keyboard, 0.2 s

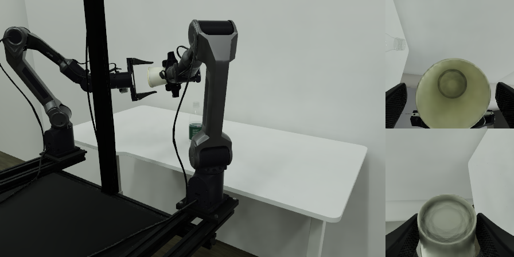R -86 189 1167, -29 19 94, 12 98 -17, 58. L -151 198 1176, 96 -5 27, -10 -98 15, 99. Camera 476, 0 32 95, 100 0 0

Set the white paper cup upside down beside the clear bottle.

R> d2 f2 s7 i1 q2 l8 x2 L> a25 f2 i5 q1 j5
